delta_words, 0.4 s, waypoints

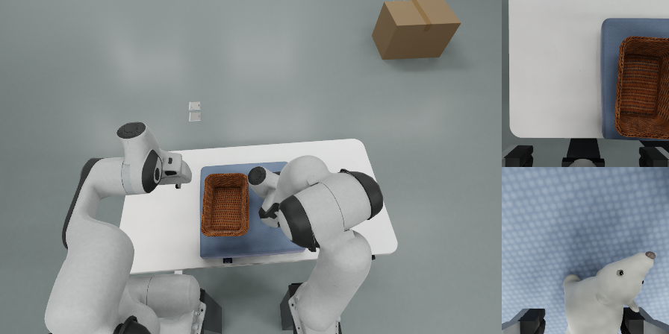R 79 1092 529, 27 95 17, -56 1 83, 54. L -305 817 438, 1 100 -3, 100 -1 6, 78. Camera 1127, -2 85 53, 100 2 0

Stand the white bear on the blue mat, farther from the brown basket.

R down 2 away 9 tipaway 1 cw 1 tipright 1 close 19
